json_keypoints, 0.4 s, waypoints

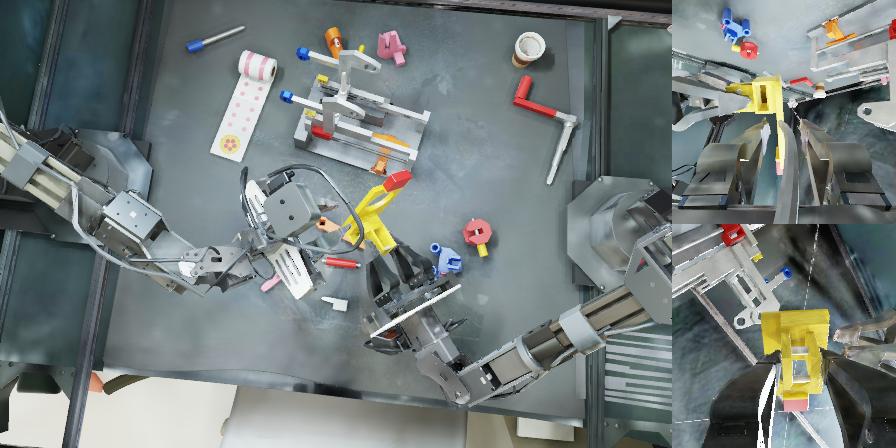R -80 -32 199, 81 57 -11, -45 74 50, 26. L -60 29 237, 46 -72 -52, 82 57 -7, 26. Camera -196 22 919, 19 1 -98, 9 -100 1
{"right": {"points": [-177.6, -101.0, 212.2, -69.8, -49.1, 187.7, -90.6, -15.3, 210.9]}, "left": {"points": [-115.3, 115.6, 299.7, -41.7, 42.1, 235.6, -79.0, 16.1, 238.9]}}

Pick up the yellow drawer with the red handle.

{"right": {"points": [-177.3, -100.8, 212.0, -75.2, -39.5, 194.1, -84.3, -24.8, 204.2]}, "left": {"points": [-102.8, 96.0, 291.5, -29.7, 21.0, 228.8, -65.8, -4.1, 232.4]}}
